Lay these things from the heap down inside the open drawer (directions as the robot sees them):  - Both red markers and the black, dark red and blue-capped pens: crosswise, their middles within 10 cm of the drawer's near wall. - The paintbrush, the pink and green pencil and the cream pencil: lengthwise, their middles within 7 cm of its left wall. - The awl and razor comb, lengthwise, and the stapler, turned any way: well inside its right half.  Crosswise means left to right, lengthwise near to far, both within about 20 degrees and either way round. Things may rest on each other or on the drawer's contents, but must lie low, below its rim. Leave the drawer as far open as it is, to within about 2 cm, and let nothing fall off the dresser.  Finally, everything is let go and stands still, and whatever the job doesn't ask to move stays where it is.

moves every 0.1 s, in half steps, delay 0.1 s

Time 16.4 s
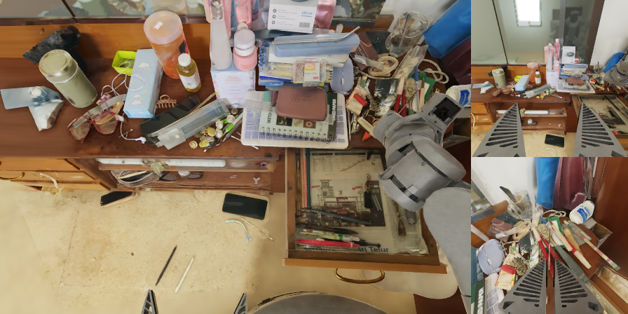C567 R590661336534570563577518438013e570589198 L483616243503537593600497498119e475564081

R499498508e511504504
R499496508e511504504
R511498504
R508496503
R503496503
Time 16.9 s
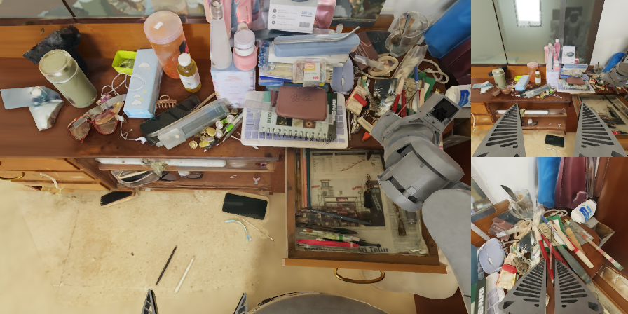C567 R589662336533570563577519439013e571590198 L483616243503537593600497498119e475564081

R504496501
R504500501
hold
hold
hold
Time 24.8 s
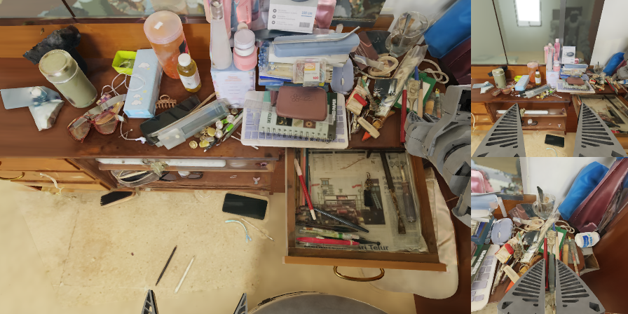C567 R597649332525570566597486478018e583599195 L483616243503537593600497498119e475564081

R524484528
R502494507
R499498504
R499498504
R501498503
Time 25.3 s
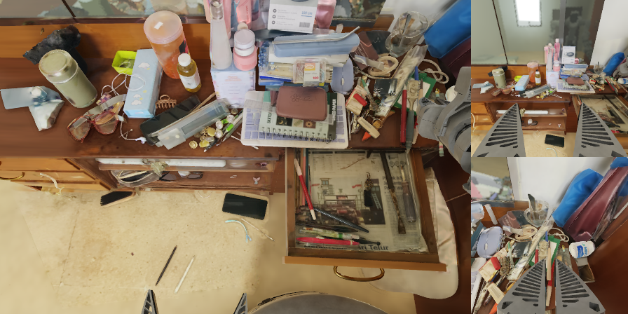C567 R602647338527569567596485477018e585595200 L483616243503537593600497498119e475564081

hold
hold
hold
R504512512496500501500
R509526522489500502500
R512530525489502502500
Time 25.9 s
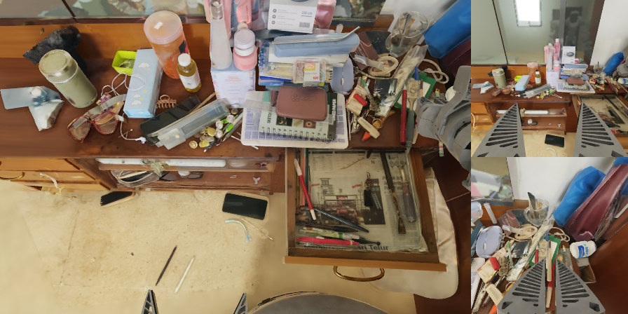C567 R602649339527571565596485477018e586594202 L483616243503537593600497498119e475564081

R509528524490502503500
R503524516
R500516511
R499514504
R498514499
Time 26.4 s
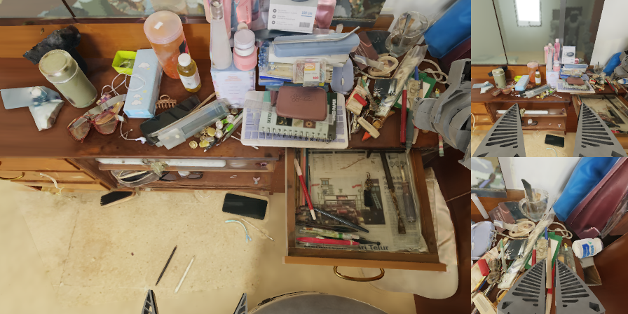C567 R604655343526575561596485477018e586587209 L483616243503537593600497498119e475564081

R498514499
R499516497
R497512497
R497508497
R497506497
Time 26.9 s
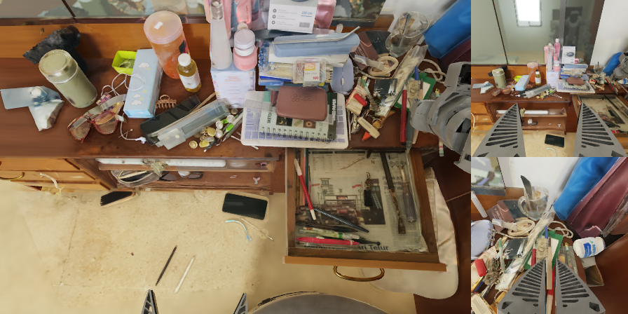C567 R604657343526574561596485477018e586587209 L483616243503537593600497498119e475564081

R497506497
R497506497
R499504497
R499504497
hold
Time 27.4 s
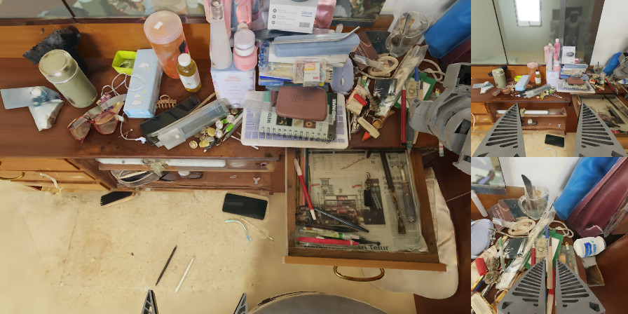C567 R604657343526575561596485477018e586587209 L483616243503537593600497498119e475564081

hold
hold
hold
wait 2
R500500500500500500482
R500500500500500500482
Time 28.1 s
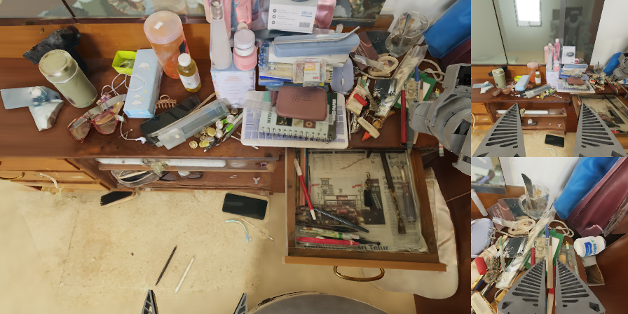C567 R604658343526575561596485477012e586587209 L483616243503537593600497498119e475564081

R500500500500500500493
R500500500500500500493
R500500500500500500493
R500480500503500499493
R500462500505498498493
R499454491507500498493
R501456484508500496493
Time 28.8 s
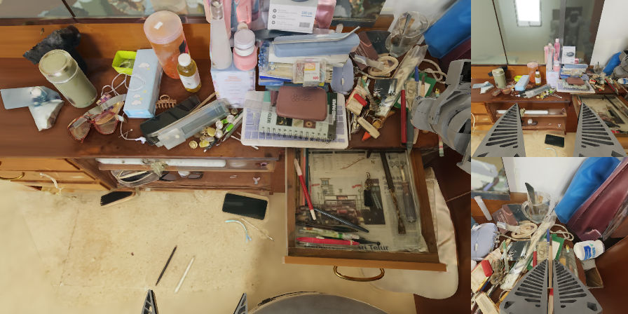C567 R603653343526573564596485478007e586589207 L483616243503537593600497498119e475564081

R494464475510500497493
R492468470511500498493
R496484475505500498493
R503498486
R506500496
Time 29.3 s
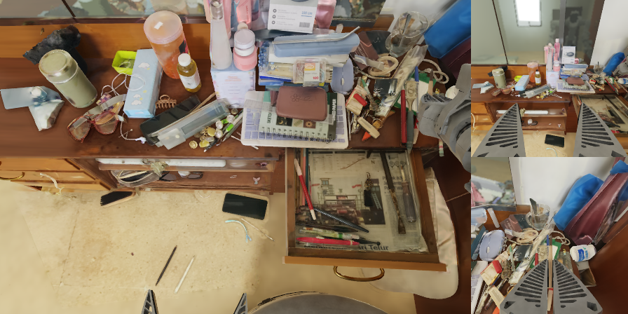C567 R601645339526568569596485478007e586596200 L483616243503537593600497498119e475564081

R505498498
R505498498
hold
hold
hold
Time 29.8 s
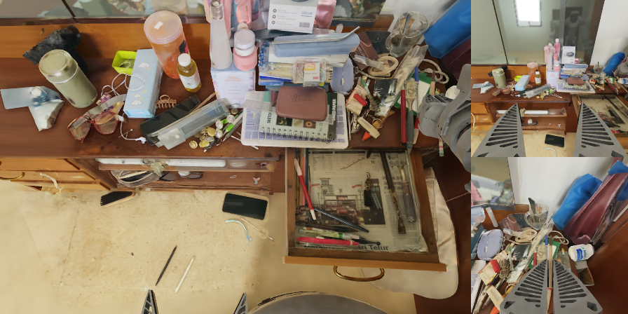C567 R602645339527568568596484477007e586597198 L483616243503537593600497498119e475564081

hold
R468508465502496505493
R435516431506492508493
R417532410507490511493
R417534405507492511493
R418532408505492510493
R418530408504492512493
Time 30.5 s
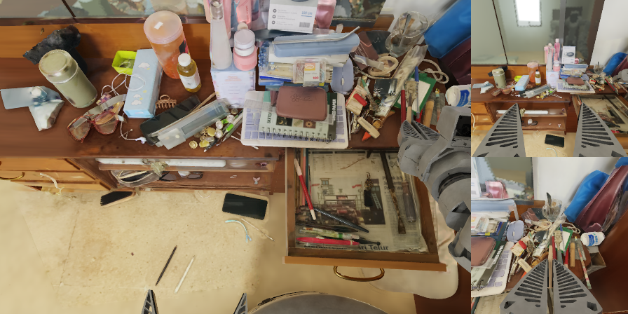C567 R586648322518565574598492484007e583606181 L483616243503537593600497498119e475564081

R414534419502492513493
R409538428499490515493
R400538440497490516493
R393540450494490517493e466496458
R388544457492490516493e463490472
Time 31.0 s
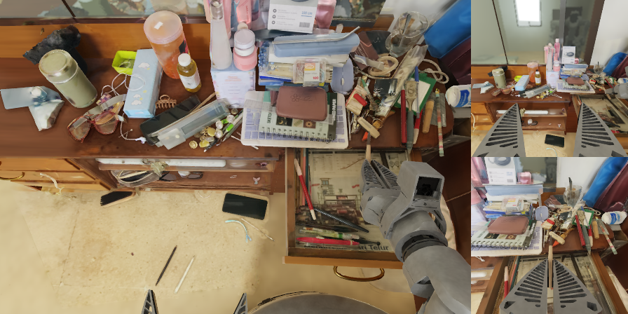C567 R563656304505566575600502491007e580611163 L483616243503537593600497498119e475564081

R392548458490490516493
R415566470487492512493
R434582481484492509493
R461570497487494506493
R482548509492498504493
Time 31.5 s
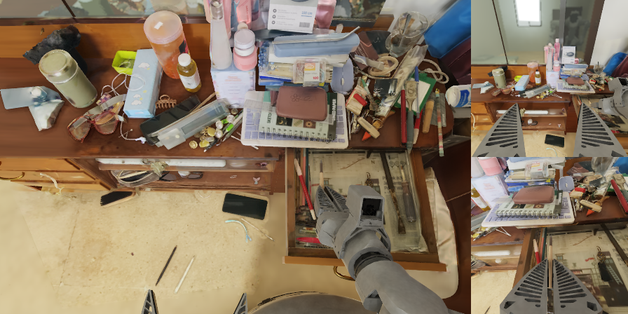C567 R543673296494574567599511498007e574609160 L483616243503537593600497498119e475564081

R494532513495500502493
R492526510495498502493e517502525
R494510511e517504517
R509500512
R504496508
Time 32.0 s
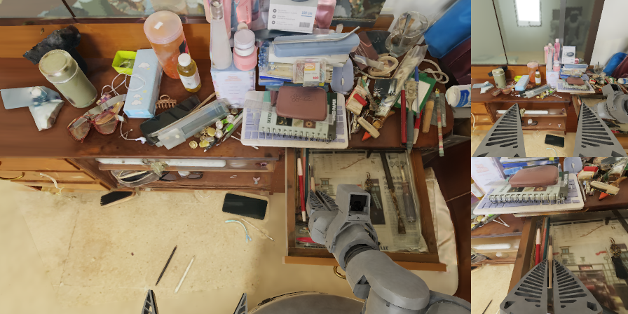C567 R541680296491578562599512499007e575609165 L483616243503537593600497498119e475564081

R504498506
R504496506
R502498505
R501498503
hold
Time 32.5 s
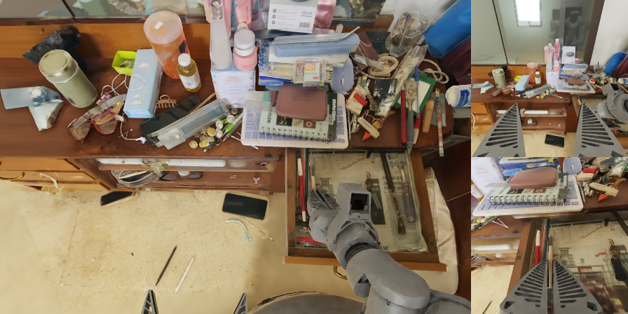C567 R541680297492577563599512498007e575609165 L483616243503537593600497498119e475564081

hold
R502500501502502501514
R502500501502500501510
R501502498500500500509
R497502497
R497502497
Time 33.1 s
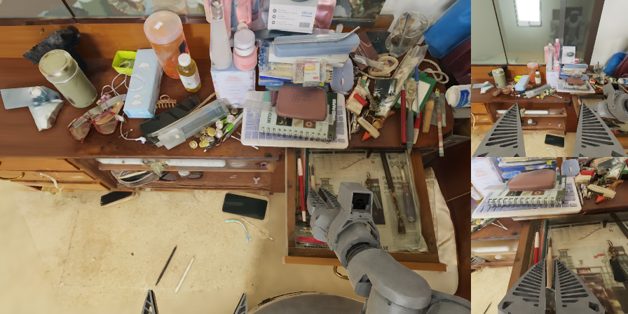C567 R542680298492577564599512498016e576609165 L483616243503537593600497498119e475564081

hold
R509462512509506493500
R518420527520512486500
R539410539519516483500
R563422543510518482500
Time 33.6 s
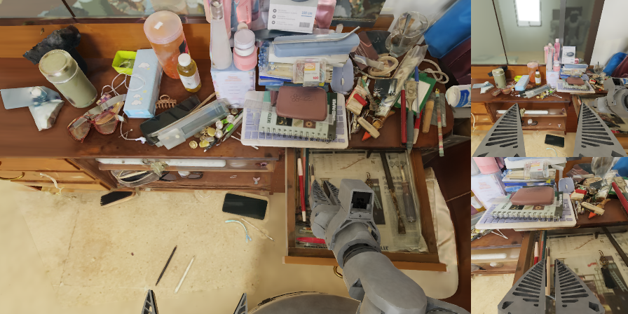C567 R545671300500572569600506494016e574608164 L483616243503537593600497498119e475564081

R580430549505516480500
R587434554503516480500
R590442557502516482500
R590448559500516483500
R591462568498516482500e481462572
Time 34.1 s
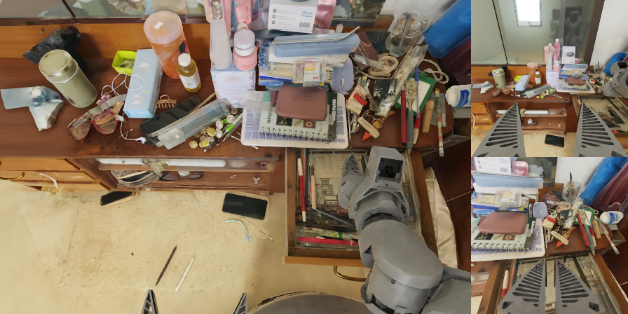C567 R564657311521569570598490480016e571604174 L483616243503537593600497498119e475564081

R586472576497514484500e483454579
R568482579497510490500
R569482581497510490500
R543482558500508494500
R515482529
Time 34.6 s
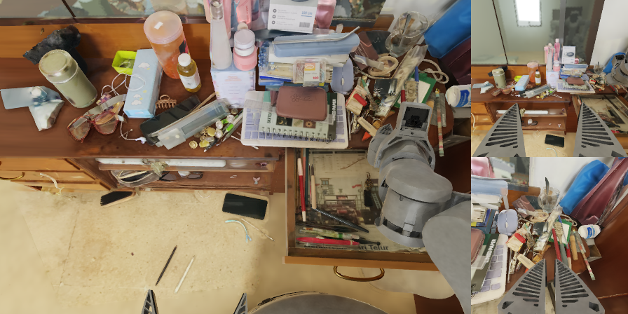C567 R585654327537568563593477470016e570595191 L483616243503537593600497498119e475564081

R501490509
R502492505
R502492505
R502494505
R503496503
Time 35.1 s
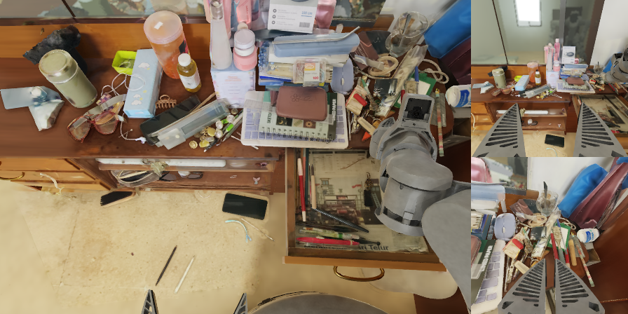C567 R585653329538567563592477470016e571593194 L483616243503537593600497498119e475564081

hold
hold
R514492507501488504500
R530486512501478509500
R535494508500472513500
R536496506500472511500
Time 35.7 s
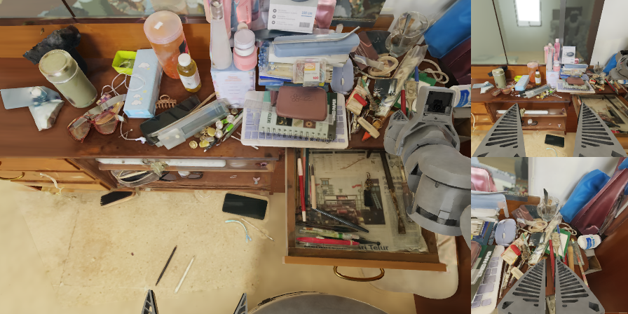C567 R589649332529568568596481478016e576596194 L483616243503537593600497498119e475564081

R525502500498484506500
R508508494497494501500
R489508496
R488506498
R486508497
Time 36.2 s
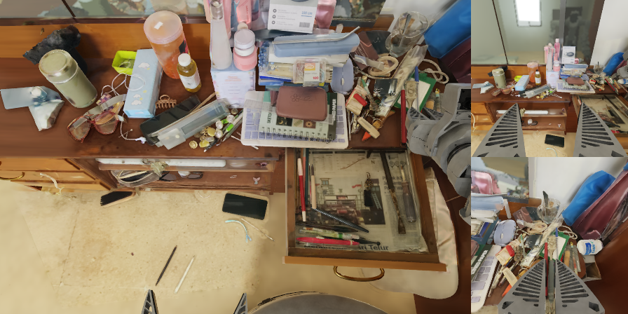C567 R595648333522568570598483486016e585600194 L483616243503537593600497498119e475564081

R486508497
R491506497
R492506497
R496504499
R497504497
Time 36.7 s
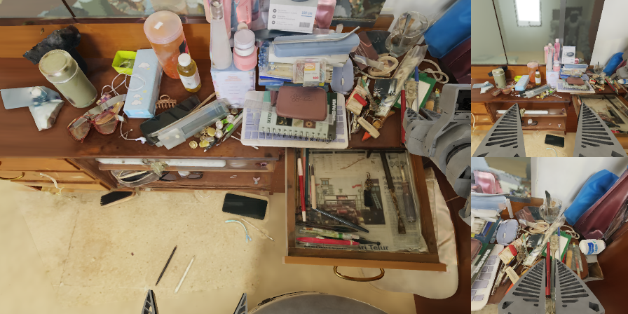C567 R593649333520568570598484487016e585600194 L483616243503537593600497498119e475564081

hold
hold
hold
hold
R503514510493500502500
R507530517489500502500
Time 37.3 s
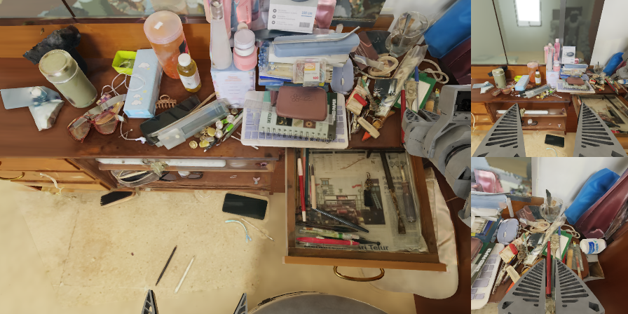C567 R593650332520569569598484488016e585600194 L483616243503537593600497498119e475564081

R509528522489500502500
R507526522493500502500
R507518517
R509512512
R506508508
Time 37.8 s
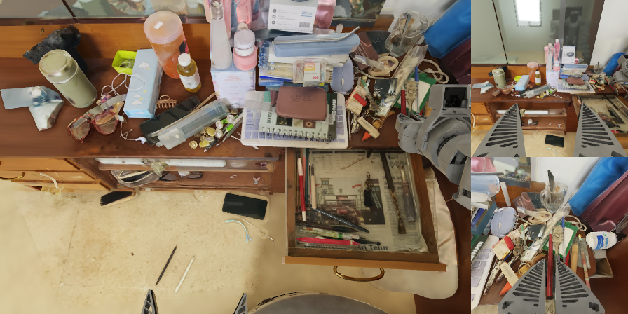C567 R594659335518575564598485489016e586596200 L483616243503537593600497498119e475564081

R504506508
R504506506
R504506506
R507504505
R508502501
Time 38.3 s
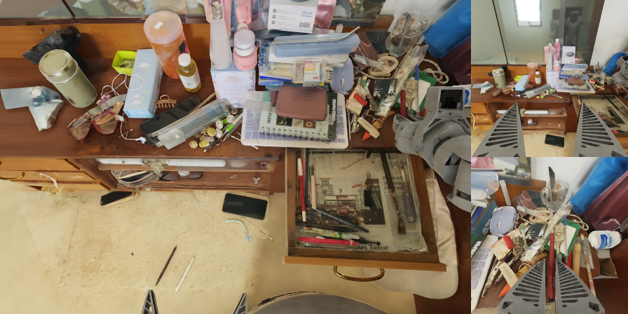C567 R593661336518574564598486489016e586596200 L483616243503537593600497498119e475564081

R508500501
R508500501
R508500501
R508500501
R508500501
R506500500
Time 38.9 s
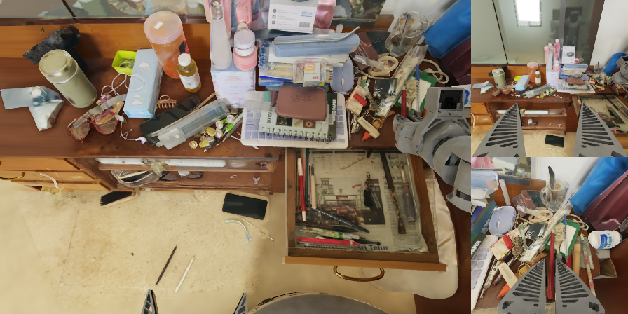C567 R594661336518574564598485489016e586596200 L483616243503537593600497498119e475564081

hold
hold
hold
hold
hold
R500500500498500499484
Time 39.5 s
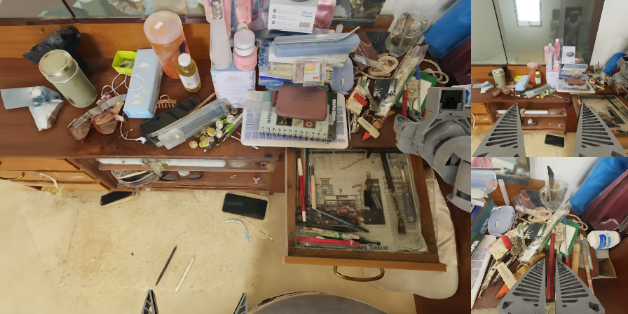C567 R594661336519574564598485489016e586596200 L483616243503537593600497498119e475564081

R500500500498500499484
R499496502500502500492
R499498502500502500492
R501498503500500500492
R504478501503500499492
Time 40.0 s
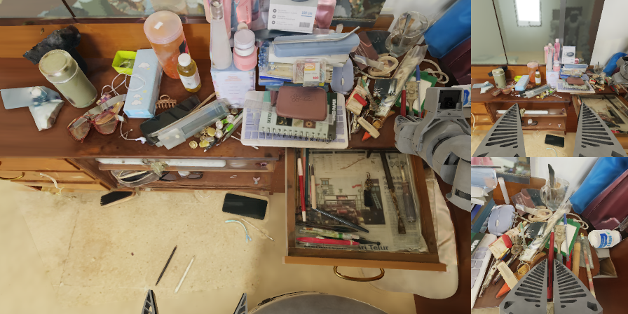C567 R594661336519575564598485489008e586596200 L483616243503537593600497498119e475564081

R500460500506500500492
R497458490508500501492
R496464482509500499492
R493468472509498499492
R488472466509498499492
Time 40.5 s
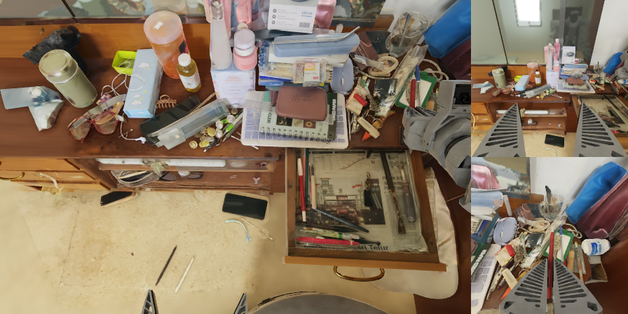C567 R594651335519570569598485488008e586598197 L483616243503537593600497498119e475564081

R492490474
R495504485
R498506495
R497504497
R497504497
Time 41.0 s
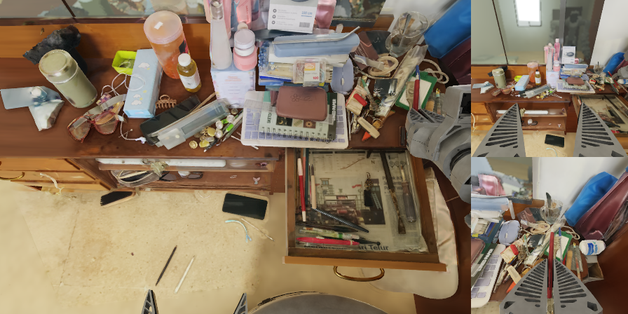C567 R593648332519567571598485488008e586602192 L483616243503537593600497498119e475564081

R497504497
R497504497
R497504497
R497504497
hold
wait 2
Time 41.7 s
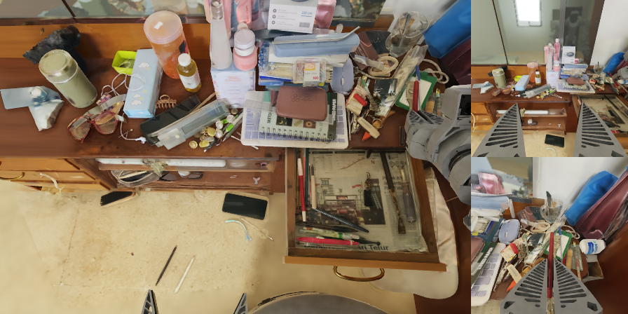C567 R593648331519568571598485488008e586602191 L483616243503537593600497498119e475564081

hold
R499498502e501502498
R502496507504500501492e502504494
R503494516509498503492e503506491
R504490525513498506492e503510484
R507486528516498508492e501510484
R508478532521496507492e503512480
R505472534523492506492e502514475
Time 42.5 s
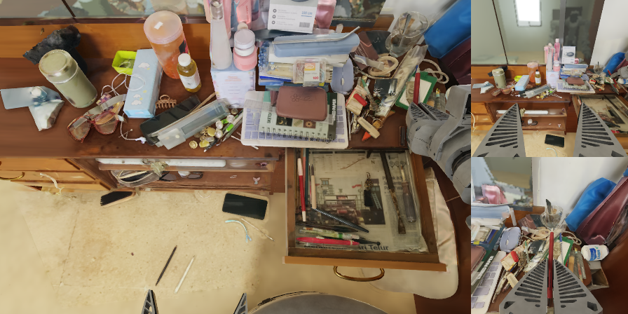C567 R593646336515561577599490489008e587604189 L483616243503537593600497498119e475564081

R507466534524488504492e503514473
R502460530527484501492e504516470
R496454524529480497492e504516465
R488454515528476493492e504516463
R478456503525470488492e504516463
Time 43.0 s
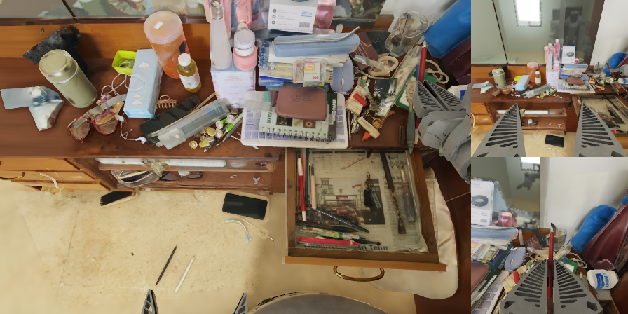C567 R593636343504543590600491500008e587607181 L483616243503537593600497498119e475564081

R466464488523466483492e506516460
R455478472521462478492e504516457
R444496455516458474492e504514457
R435518437509454469492e504514457
R430540423504452465492e506512458
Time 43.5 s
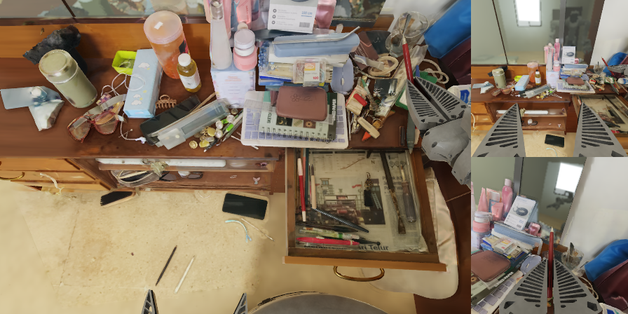C567 R582630337479528594591471529008e588611172 L483616243503537593600497498119e475564081

R430564408498452463492e506510458
R438586394492452461492e504510459
R448604382488452462492e503508461
R461614374483454462492e504506463
R475618371481458464492e504506465
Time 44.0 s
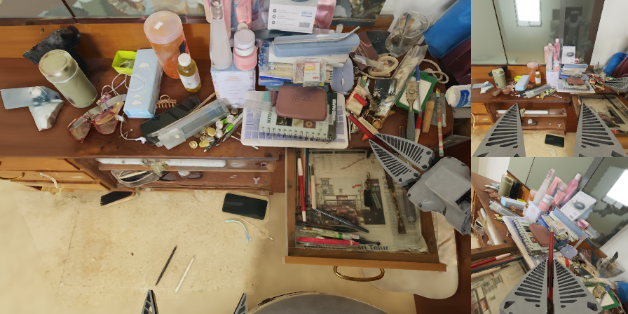C567 R566649313454543578559449563008e589613162 L483616243503537593600497498119e475564081

R489614373478462465492e503504467
R502608378480468467492e504504470
R513592390480472472492e503502473
R516578406483478477492e503502480
R516556429487484483492e503502486
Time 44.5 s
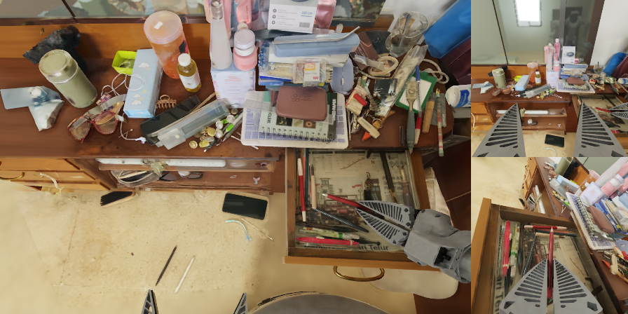C567 R564674284450567554524451583008e590614155 L483616243503537593600497498119e475564081

R514536454491490488492e501500492
R512518479496494492492e501500498
R508508490
R506506494
R506508494
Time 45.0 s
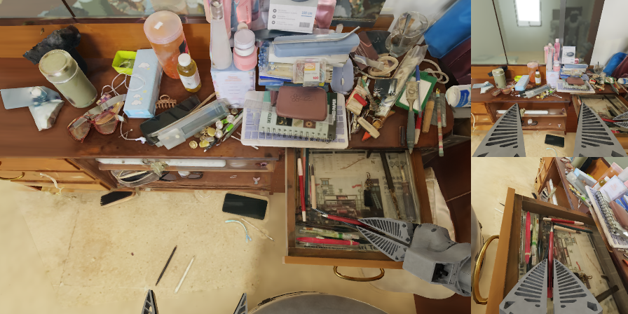C567 R566679277451572549516453587008e590614154 L483616243503537593600497498119e475564081

R506508494
R506506494
R504504495
R503502499
hold
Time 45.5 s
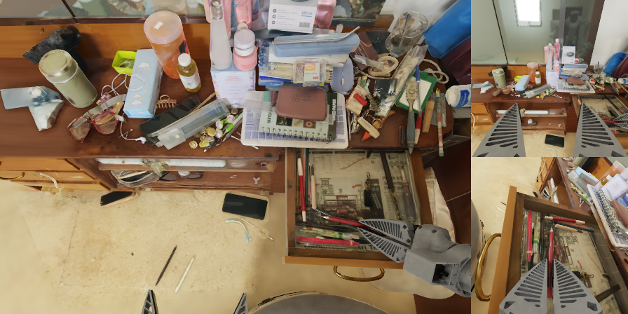C567 R566680277452573548515453587008e590614154 L483616243503537593600497498119e475564081

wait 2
R501486504496502486492
R502470511493504472492
R495462528496506475492
R496470537498508482492e498498523
R495488528500506489492e513502517
R505500521501504492492
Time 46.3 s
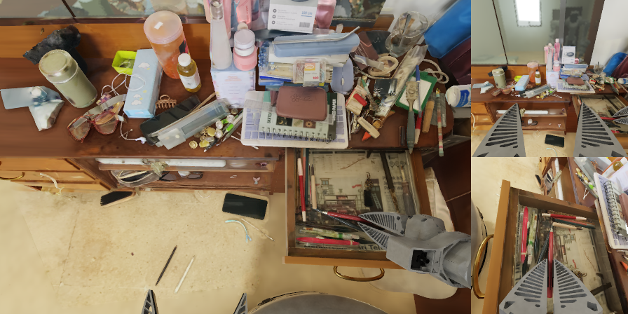C567 R566677280467583545510455589008e586614156 L483616243503537593600497498119e475564081

R504508514
R500506513
R499502508
R499498508e513502500
R497496508e513502500
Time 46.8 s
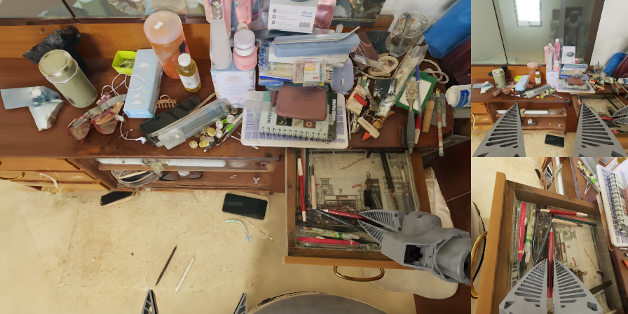C567 R567679281470584545509456589008e588614157 L483616243503537593600497498119e475564081

R497494509
R495492509
R493492508
R494494506
R497496503
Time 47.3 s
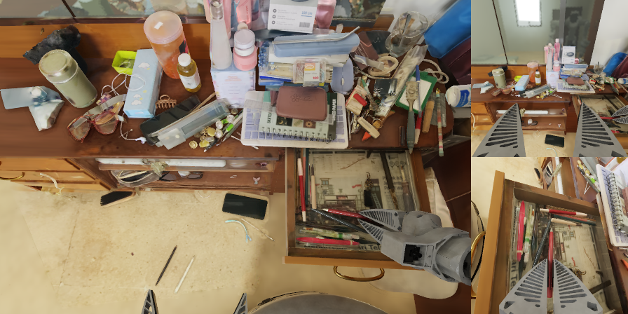C567 R567679281470584546509455589008e589614157 L483616243503537593600497498119e475564081

hold
hold
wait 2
R499502496500498500492
R501504490500494500492
R501504485500492500492
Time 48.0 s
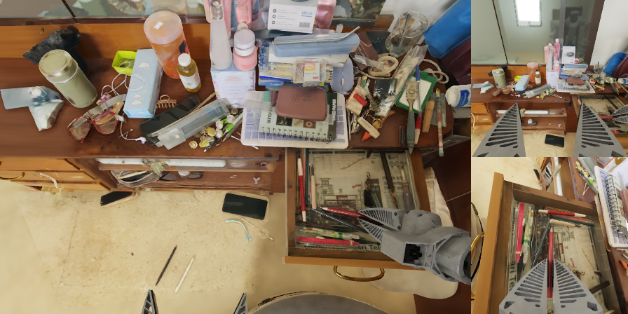C567 R566678282469583546509455589008e590614157 L483616243503537593600497498119e475564081

R506506483498492499492e534506495
R505508480498492499492e541506493
R508508484500492500492
R506508494502496507492
R504512495502500511492
